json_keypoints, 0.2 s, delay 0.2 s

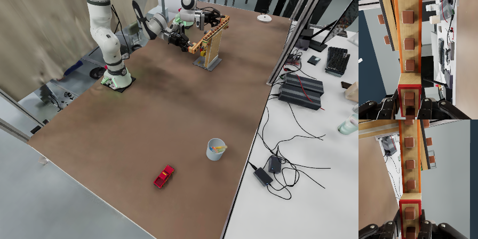R 412 -199 234, 98 -21 -3, 0 -17 99, 32. L 470 240 256, 98 20 2, 0 10 -99, 32. Camera 850 -1135 850, -29 50 -82, 87 49 -1
{"right": {"points": [295.0, -173.3, 238.4, 412.3, -194.2, 208.9, 412.1, -202.9, 260.1]}, "left": {"points": [352.2, 215.7, 253.3, 469.6, 242.9, 229.9, 469.6, 237.5, 281.6]}}

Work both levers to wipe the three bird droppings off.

{"right": {"points": [294.4, -173.8, 244.8, 411.8, -197.6, 231.8, 411.9, -199.2, 252.0]}, "left": {"points": [352.5, 216.4, 248.0, 469.2, 241.8, 232.0, 469.8, 243.5, 252.3]}}
